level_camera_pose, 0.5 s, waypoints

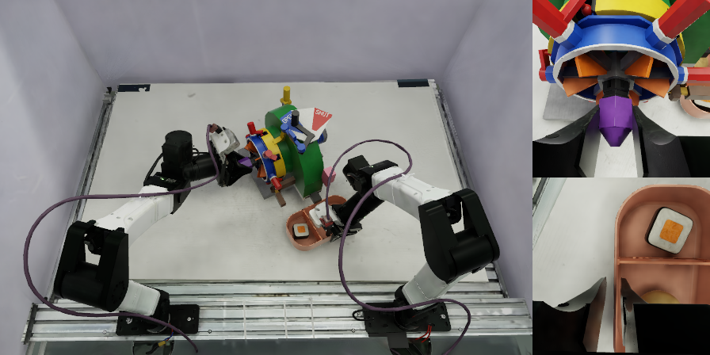R 148 925 363, -62 72 -32, -46 0 89, 15. L -72 801 513, 86 25 44, 45 -1 -89, 30. Camera 971, -2 86 51, 100 2 0
R537731341438572468454500589015 L482700378586525544545499411030

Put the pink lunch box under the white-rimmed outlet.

R537726342439572469455500589016 L483700379587525543545499411000
